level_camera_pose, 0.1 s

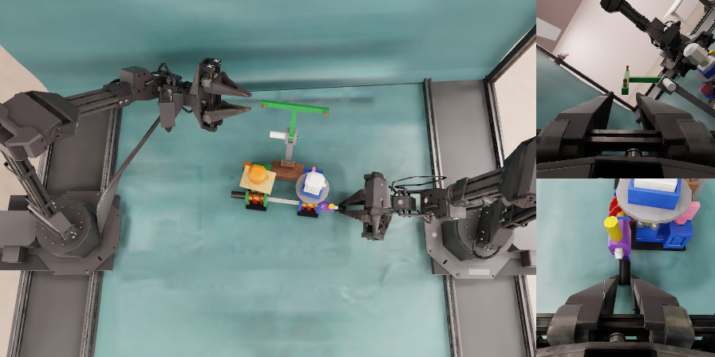R 171 1010 220, -79 61 8, 11 2 99, 14. L -60 799 402, 94 -15 -30, -6 82 -57, 28. Camera 1039, -1 96 28, 100 1 0
R543753305421561508511502599014 L485700351594485470494582443028

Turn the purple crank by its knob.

R543752303421561507509501600000
